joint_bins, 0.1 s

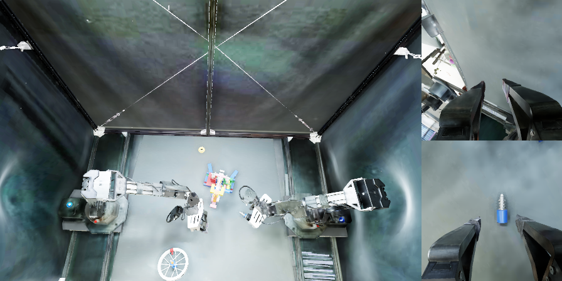R joints 3 -20 60 -14 24 50, -3 -194 75, 7 44 -90, 83 -53 -20, 41. L joints 6 15 17 -49 46 -145, -78 -3 107, -53 -36 -77, 84 -9 -53, 22. Camera -202 5 1269, 43 -2 -90, 2 -100 3

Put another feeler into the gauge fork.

130 133 125 125 133 130 178 128 128 128 128 128 128 94
